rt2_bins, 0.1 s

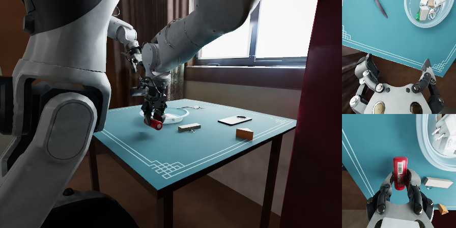R 199 -64 41, 0 21 -98, 100 -4 -1, 33. L 399 325 202, 15 -45 -88, -95 -32 0, 120. Camera -192 -656 259, 61 75 -25, 78 -63 0

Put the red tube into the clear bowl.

0 136 133 138 128 128 128 255 128 128 128 128 128 128 0
